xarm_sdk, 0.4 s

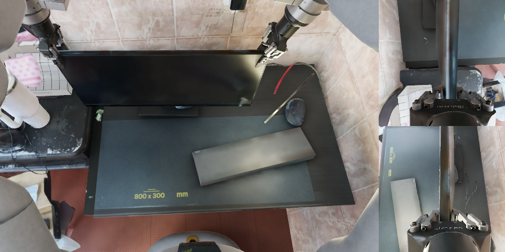R 580 -203 356, 1 32 -95, 100 -4 -1, 27. L 607 364 348, -2 5 -100, -100 5 2, 25. Camera 92 16 992, 41 -2 -91, -5 -100 0
right.set_servo_cartesian([580.2, -203.2, 356.3, -179.6, -18.5, 87.8])
right.set_gripper_position(223)
left.set_servo_cartesian([606.9, 364.2, 347.7, 178.9, 3.0, -92.9])
left.set_gripper_position(212)

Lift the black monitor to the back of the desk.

right.set_servo_cartesian([596.9, -203.5, 357.5, -179.6, -18.8, 89.1])
right.set_gripper_position(0)
left.set_servo_cartesian([609.8, 361.5, 348.0, 178.9, 3.5, -91.5])
left.set_gripper_position(0)
